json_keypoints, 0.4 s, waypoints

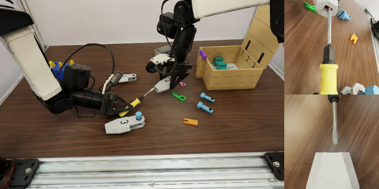R 290 -73 65, -21 29 -93, 85 52 -3, 49. L 207 66 27, 1 -94 -33, -76 -23 62, 18. Camera -215 10 454, 75 1 -66, -1 -100 -3
{"right": {"points": [315.1, -107.7, 176.6, 260.2, -91.2, 65.7, 318.9, -55.1, 63.4]}, "left": {"points": [205.8, 179.1, 66.9, 193.1, 61.6, 38.9, 221.5, 70.1, 15.7]}}

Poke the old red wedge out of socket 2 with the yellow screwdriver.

{"right": {"points": [312.1, -106.1, 176.6, 275.3, -78.4, 65.0, 298.0, -64.5, 64.1]}, "left": {"points": [204.7, 177.9, 66.1, 198.4, 62.8, 31.5, 213.5, 67.4, 19.3]}}
